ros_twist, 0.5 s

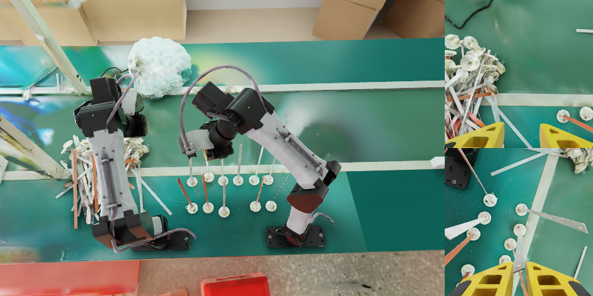R 175 58 317, 3 41 -91, 93 32 18, 9. L 273 272 302, 48 -3 -88, 0 -100 3, 26. Camera -183 17 980, 49 0 -87, -2 -100 -1

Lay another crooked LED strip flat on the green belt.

right_twist: {linear: {x: 0.044, y: -0.013, z: 0.022}, angular: {x: 0.16, y: 0.11, z: -0.54}}
right_gripper: {position: 0.000}
left_twist: {linear: {x: 0.000, y: 0.000, z: 0.000}, angular: {x: 0.00, y: 0.00, z: 0.00}}
left_gripper: {position: 0.026}
